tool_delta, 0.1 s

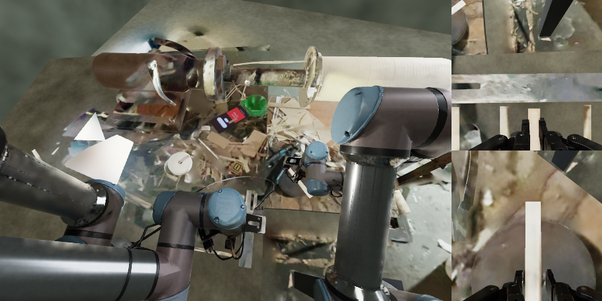R 294 1010 362, 0 100 1, -85 0 -52, 30. L -29 714 89, 0 100 0, -16 0 -99, 14. Camera 1053, -7 88 47, 100 8 0

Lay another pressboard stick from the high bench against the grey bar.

R500499516500500500500 L499499514500500499486
